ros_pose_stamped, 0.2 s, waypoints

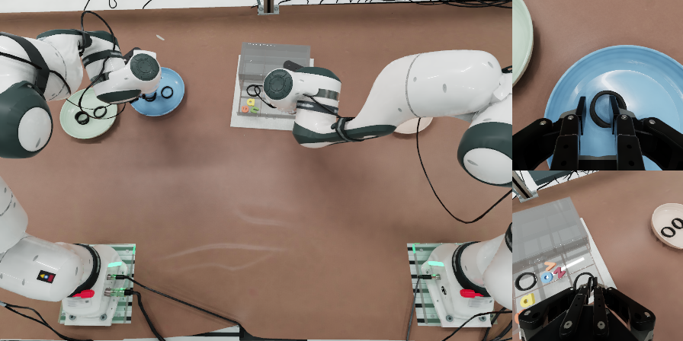R 501 -89 83, 37 -22 -90, -51 -86 1, 8. L 593 441 47, 36 36 -86, 71 -70 0, 28. Camera -44 20 1046, 32 3 -95, 0 -100 -3
right_pose: {position: {x: 0.5014, y: -0.0893, z: 0.0827}, orientation: {x: 0.941, y: -0.255, z: 0.213, w: 0.061}}
right_gripper: {position: 0.0083}
left_pose: {position: {x: 0.5927, y: 0.4409, z: 0.0469}, orientation: {x: -0.891, y: -0.371, z: -0.242, w: 0.099}}
left_gripper: {position: 0.0283}

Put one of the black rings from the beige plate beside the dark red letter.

right_pose: {position: {x: 0.5016, y: -0.0890, z: 0.0826}, orientation: {x: 0.942, y: -0.254, z: 0.213, w: 0.061}}
right_gripper: {position: 0.0000}
left_pose: {position: {x: 0.5910, y: 0.4419, z: 0.0463}, orientation: {x: -0.891, y: -0.371, z: -0.241, w: 0.100}}
left_gripper: {position: 0.0282}
